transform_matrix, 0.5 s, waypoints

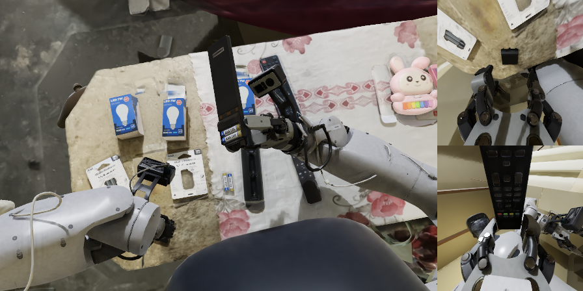R 361 -37 301, 7 75 66, 1 66 -75, 53. L 241 152 101, 0 -4 -100, -48 -87 3, 66. Camera 196 25 898, 23 -5 -97, -19 -98 0
right matrix: 0.997 0.010 0.070 0.361 -0.059 0.662 0.747 -0.037 -0.039 -0.749 0.661 0.301; gripper: 0.053
left matrix: 0.875 -0.485 -0.001 0.241 -0.485 -0.874 -0.038 0.152 0.017 0.034 -0.999 0.101; gripper: 0.066

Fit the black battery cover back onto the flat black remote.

right matrix: 0.997 0.010 0.070 0.361 -0.059 0.662 0.747 -0.037 -0.039 -0.750 0.661 0.301; gripper: 0.012
left matrix: 0.870 -0.493 0.000 0.235 -0.493 -0.870 -0.002 0.159 0.001 0.002 -1.000 0.014
